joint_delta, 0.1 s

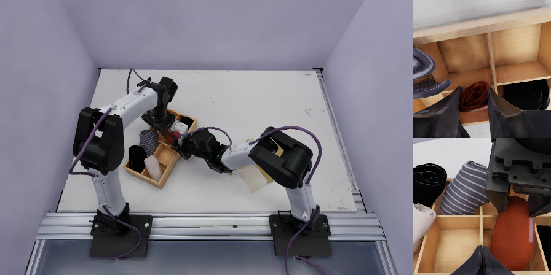R joints 55 118 56 44 -9 -4, 281 143 62, 40 86 -32, 91 -43 0, 3. L joints -20 112 85 -59 -15 -76, 350 179 64, 13 21 -97, 82 -57 -1, 32. Camera -99 12 860, 46 0 -89, 0 -100 0

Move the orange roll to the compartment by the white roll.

R500500500500500500497 L501499504492502505468
